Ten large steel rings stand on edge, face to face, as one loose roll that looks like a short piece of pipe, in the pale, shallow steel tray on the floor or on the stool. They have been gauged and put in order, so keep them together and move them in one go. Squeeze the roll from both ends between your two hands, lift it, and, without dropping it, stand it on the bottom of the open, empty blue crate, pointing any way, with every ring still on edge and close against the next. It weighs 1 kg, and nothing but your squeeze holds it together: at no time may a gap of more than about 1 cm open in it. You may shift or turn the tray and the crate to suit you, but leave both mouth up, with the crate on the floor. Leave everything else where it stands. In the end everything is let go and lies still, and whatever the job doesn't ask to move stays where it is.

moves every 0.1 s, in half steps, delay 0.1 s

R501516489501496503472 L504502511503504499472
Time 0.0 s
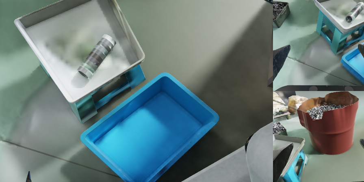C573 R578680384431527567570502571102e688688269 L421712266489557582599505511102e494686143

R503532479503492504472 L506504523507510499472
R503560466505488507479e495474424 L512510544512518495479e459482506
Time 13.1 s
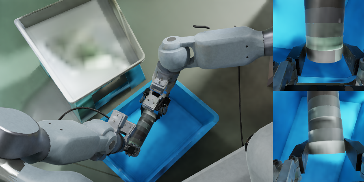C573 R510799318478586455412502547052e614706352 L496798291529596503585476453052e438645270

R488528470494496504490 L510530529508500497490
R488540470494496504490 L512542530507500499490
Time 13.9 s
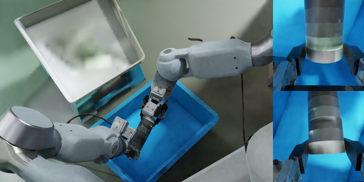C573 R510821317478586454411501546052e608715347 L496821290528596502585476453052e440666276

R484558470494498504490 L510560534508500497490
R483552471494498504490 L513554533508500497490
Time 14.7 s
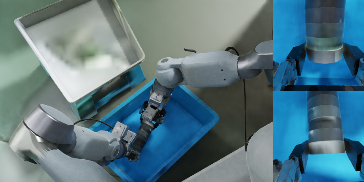C573 R510840318478586454411502546052e601724340 L497840291529596503585475453052e447682281

R495510488499500502490 L501510512504500502490
R500500500 L500500500500500500490
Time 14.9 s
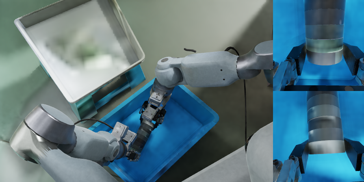C573 R509840317478585453411502546053e601724340 L497840291530595503585475453052e447682282

R500500500 L500500500
R495494493 L502494510
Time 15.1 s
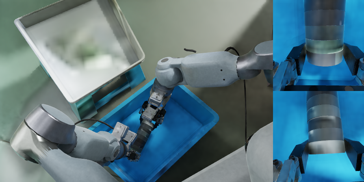C573 R509840317477585453411502546052e601724340 L497840291530595503585475453052e447683282

R495494491 L503494508
R495496491 L503494508
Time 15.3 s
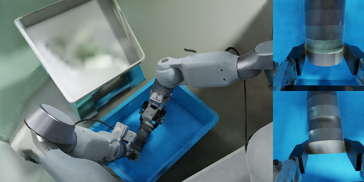C573 R509840317477586453411502546052e601724340 L497840291530595503585475454052e447683282

R495496493 L501494507
R495496493 L501494507
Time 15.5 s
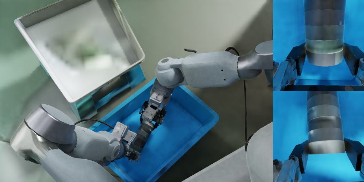C573 R509840317477586454411502546052e602724340 L497840291529596503585475454052e447683282

R495498493500498500508 L500494509502500501508
R495498493 L500494509
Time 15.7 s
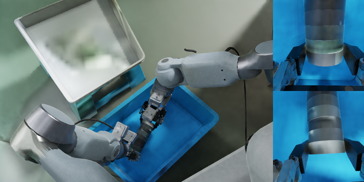C573 R509840317477586454411502546052e601724340 L497840291529596503585475454052e447682282

R494496495 L501496507
R496496496 L500496509
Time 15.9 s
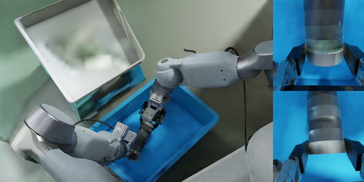C573 R509840317478586454411502546053e601724340 L497840291529596503585475454052e447682282

R496498496 L501496507
R496498496497500501514 L501498507501500498514
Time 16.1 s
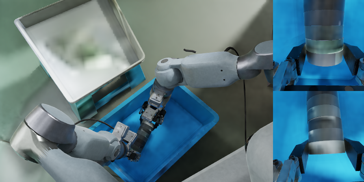C573 R509840317478586454411502546053e601724340 L497840291529596503585475454052e447682282

R497498496 L501498507
R505504507 L496502500
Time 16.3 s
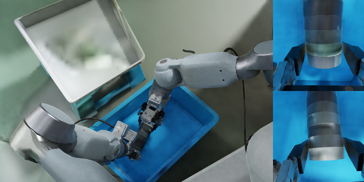C573 R508839316477585452411502545055e601724340 L498839292530595503585475454055e447682282

R511506510504502497493 L495504493499500502493
R507504508501500498490 L496502494499500502490
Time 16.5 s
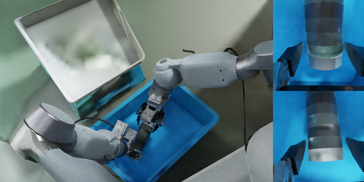C573 R508839315477585452411501545065e601724340 L498839293530595504585475454065e447682282

R502502501500500500492 L499502493500500500492
L500502496
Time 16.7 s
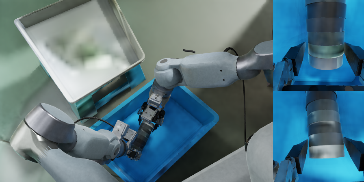C573 R508839316478585453411502545058e601724340 L497839293530595504585475454058e447682282

L500502496
L500502496
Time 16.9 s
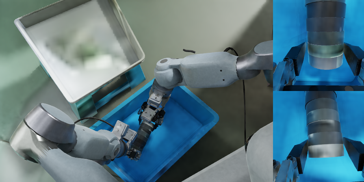C573 R508840316477585453411502546056e601724340 L497839292530595504585475454056e447682282

hold
R502500501500500500508 L499500497500500500508
R500498500500500500508 L501498498500500500508
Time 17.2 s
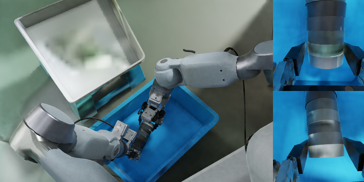C573 R508840316477585453411502546057e601724340 L497839292530595504585475454057e447682282

R500488500500500500514 L501488498500500500514
R500476500500500500510 L503476499500500500510e506474514
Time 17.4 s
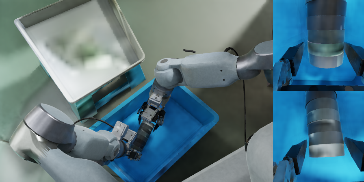C573 R509839316478585453411502546063e601724340 L497839292530595504585475454063e447681282

R499456502500500500508 L500456504500500500509e502454514
R495440502 L498442508
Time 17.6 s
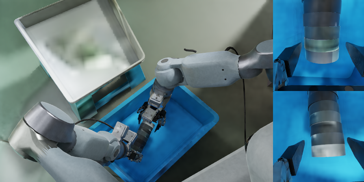C573 R509838316478585453411502546069e602723341 L497838291530595503585475454070e447680282

R493418501 L498418508
R494400499 L497402505
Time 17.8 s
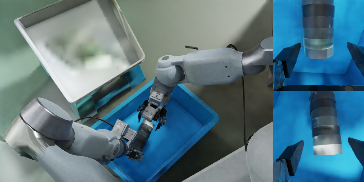C573 R510831316478586453411503546072e605720343 L498830291530595503585475454073e446673283

R491392500 L501394507
R491390500 L500394504
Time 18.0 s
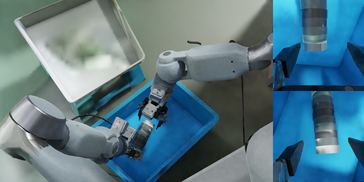C573 R510821316478586453412503547072e608717346 L497821291530595503585475454074e444664282

R494404499e525480512 L501404503e479418461
R494418499e521486508 L500416504e480430459
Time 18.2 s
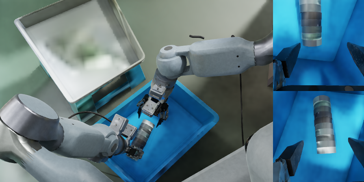C573 R509811316478586453411503546072e611714348 L497811291530595503585475454074e443656279

R495440497 L504440506
R496458500 L505456509
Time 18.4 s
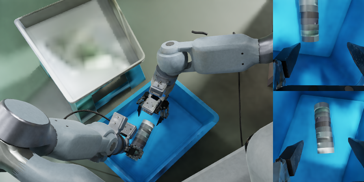C573 R509804316478586453411502546072e613712348 L497804291530595503585475454074e441650275

R496478503 L502476505
R497490501 L500488504
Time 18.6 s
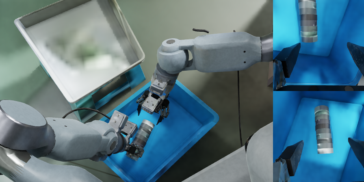C573 R509801316478585453411502546072e614711349 L497801292530595504585475454074e441647274

R499496502 L499496502
L499496502
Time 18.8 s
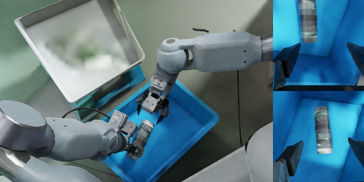C573 R509801316478585453411502546072e614711349 L497800292530595504585475454074e441646274

L499496502
hold
hold
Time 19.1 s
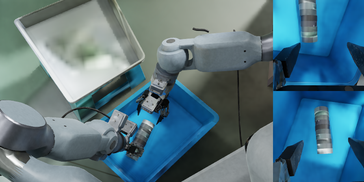C573 R509800316478585453411502546072e614711349 L497800292530595504585475454074e441646274

hold
hold
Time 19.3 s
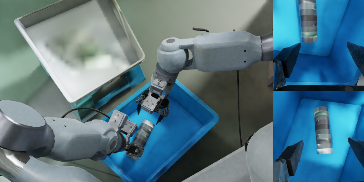C573 R509800316478585453411502546072e614711349 L497800292530595504585475454074e441646274

hold
hold
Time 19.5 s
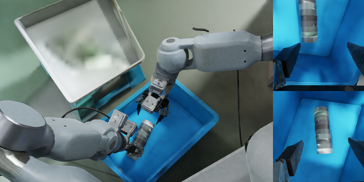C573 R509800316478585453411502546072e614711349 L497800292530595504585475454074e441646274

hold
hold
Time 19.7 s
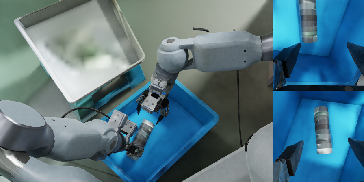C573 R509800316478585453411502546072e614711349 L497800292530595504585475454074e441646274

hold
hold
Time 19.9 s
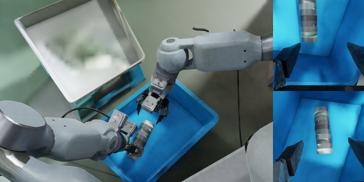C573 R509800316478585453411502546072e614711349 L497800292530595504585475454074e441646274

hold
hold
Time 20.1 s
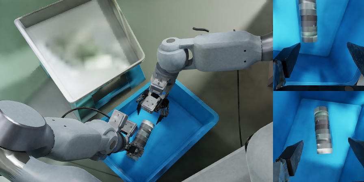C573 R509800316478585453411502546072e614711349 L497800292530595504585475454074e441646274

hold
hold
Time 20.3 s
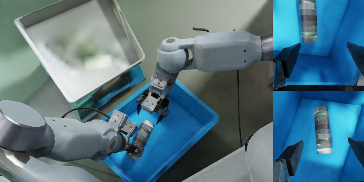C573 R509800316478585453411502546072e614711349 L497800292530595504585475454074e441646274

done
